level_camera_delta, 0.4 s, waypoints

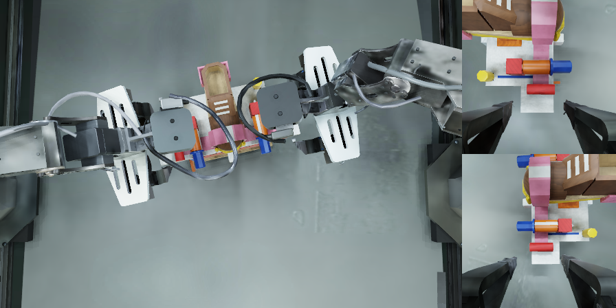R 98 560 89, -35 93 -10, -21 3 98, 58. L -114 565 48, 35 93 9, 22 1 -97, 57. Camera 714, -1 100 7, 100 1 0

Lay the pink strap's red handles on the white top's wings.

R483536499500500502501 L521536499499502497501
